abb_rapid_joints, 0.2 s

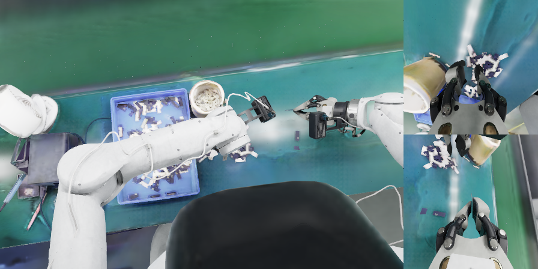R joints -66 -18 52 -87 -95 -39 -36, 409 -292 94, 33 78 -54, 88 -4 48, 1. L joints 13 -87 5 -80 24 9 -61, 380 -116 49, 18 -26 -95, -94 -34 -8, 19. Camera 184 29 978, 21 -3 -98, -15 -99 0
T_ROB_R: MoveAbsJ [-65.9,-17.7,52.5,-87.3,-94.9,-39.4,-36.5], vmax, fine, tool0;
T_ROB_R: g_MoveTo 0.7;
T_ROB_L: MoveAbsJ [13.4,-86.9,5.4,-79.7,24.0,9.2,-61.1], vmax, fine, tool0;
T_ROB_L: g_MoveTo 19.3;

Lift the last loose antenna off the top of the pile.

T_ROB_R: MoveAbsJ [-61.5,-22.0,46.7,-74.9,-137.1,0.2,-62.3], vmax, fine, tool0;
T_ROB_R: g_MoveTo 0.0;
T_ROB_L: MoveAbsJ [14.7,-91.5,3.6,-69.6,20.7,6.5,-65.7], vmax, fine, tool0;
T_ROB_L: g_MoveTo 18.9;
